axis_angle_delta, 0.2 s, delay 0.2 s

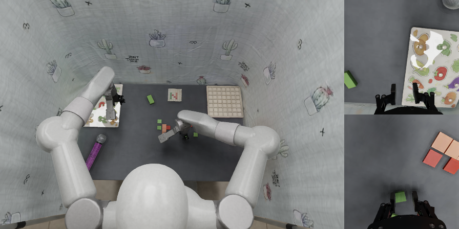R 391 -101 31, 0 0 -100, 89 46 1, 31. L 544 266 144, 0 0 -100, -13 99 0, 31. Camera 64 -27 1223, 36 -1 -93, 0 -100 1

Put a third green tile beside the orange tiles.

right position: -0.2 -0.9 -0.5; rotation: 0.00 0.01 1.00 5.3; gripper: 3.0
left position: 0.0 0.0 0.0; rotation: 0.99 0.05 -0.15 0.1; gripper: 3.0
